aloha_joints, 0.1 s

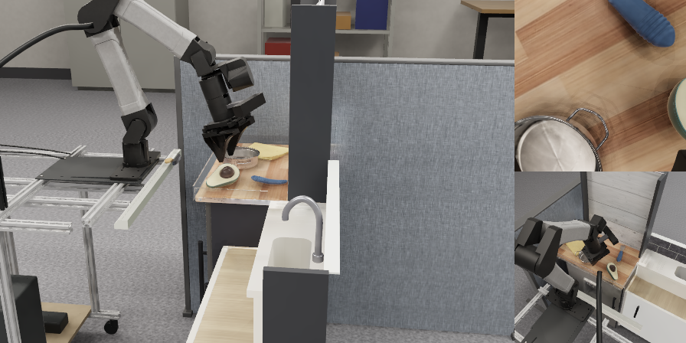R joints 3 71 37 -37 2 31, 216 28 37, 34 -2 -94, -45 -88 -14, 38. Camera 474 -1363 513, -12 93 -35, 99 13 0
[0.055, 1.244, 0.649, -0.638, 0.040, 0.541, 0.51]

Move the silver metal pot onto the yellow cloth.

[0.046, 1.269, 0.592, -0.486, 0.031, 0.514, 0.52]
